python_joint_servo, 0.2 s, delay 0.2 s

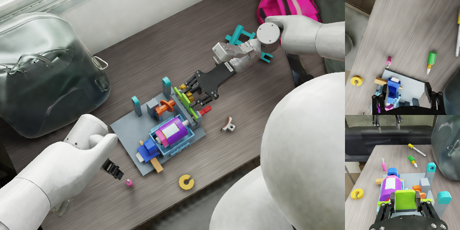R joints 53 39 -100 -58 63 -37 57, 383 -58 145, -5 96 -26, 100 6 0, 35. L joints -104 52 132 -113 99 -59 4, 324 231 184, 0 0 -100, 88 48 0, 68. Camera 52 198 1220, 27 -16 -95, -51 -86 0
right.servo_j([0.922, 0.677, -1.751, -1.019, 1.105, -0.639, 0.990])
right.gripper.move(0.035)
left.servo_j([-1.824, 0.911, 2.298, -1.978, 1.722, -1.026, 0.078])
left.gripper.move(0.068)

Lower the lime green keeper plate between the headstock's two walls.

right.servo_j([0.902, 0.652, -1.753, -0.974, 1.102, -0.656, 0.988])
right.gripper.move(0.000)
